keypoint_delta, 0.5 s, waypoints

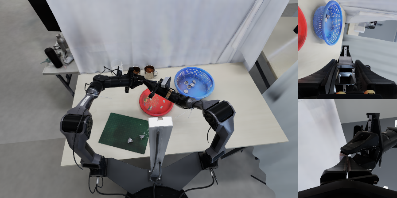R -20 666 530, -87 -17 46, -41 -27 -87, 2. L -42 663 539, 90 30 31, 26 -95 18, 33. Camera 972, 0 85 53, 100 0 0

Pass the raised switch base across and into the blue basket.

R499502500500500499503503507 L500500500505489497499512494
